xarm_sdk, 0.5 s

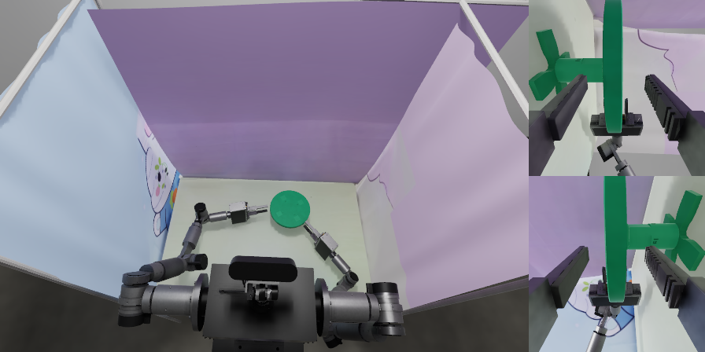R 408 -213 104, 78 63 -1, -1 0 -100, 46. L 487 -6 108, 23 -97 -1, 0 -1 100, 47. Camera -113 4 1416, 52 0 -86, 3 -100 2
right.set_servo_cartesian([407.6, -212.7, 103.9, -90.6, 0.4, -51.0])
right.set_gripper_position(421)
left.set_servo_cartesian([486.6, -6.2, 108.3, 90.3, -0.3, 13.2])
left.set_gripper_position(430)

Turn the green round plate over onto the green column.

right.set_servo_cartesian([395.5, -222.1, 115.8, -90.5, 0.4, -51.2])
right.set_gripper_position(425)
left.set_servo_cartesian([482.6, 8.9, 120.6, 90.4, -0.3, 13.0])
left.set_gripper_position(423)
